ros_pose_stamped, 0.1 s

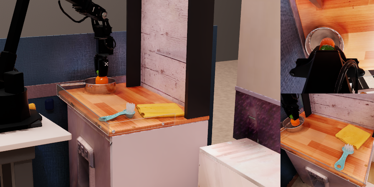R 324 193 62, 1 1 -100, -10 -99 -1, 31. Camera -195 -1062 362, 44 86 -26, 89 -46 1
pose: {position: {x: 0.3240, y: 0.1933, z: 0.0619}, orientation: {x: -0.999, y: 0.052, z: -0.004, w: 0.007}}
gripper: {position: 0.0310}

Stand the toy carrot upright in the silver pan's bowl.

pose: {position: {x: 0.3225, y: 0.1921, z: 0.0461}, orientation: {x: -0.999, y: 0.052, z: 0.000, w: 0.003}}
gripper: {position: 0.0499}
